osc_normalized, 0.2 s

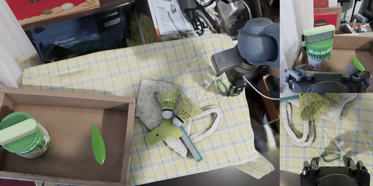R 468 -246 13, -1 8 -100, 99 11 0, 61. L 304 328 143, 79 -22 -58, -27 -96 1, 103. Camera 172 68 1098, 29 -6 -96, -22 -98 0

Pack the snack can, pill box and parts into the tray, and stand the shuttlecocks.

[-0.001, 0.000, -0.006, 0.000, 0.000, 0.000, 0.33, 0.000, 0.000, 0.000, 0.000, 0.000, 0.000, -1.00]
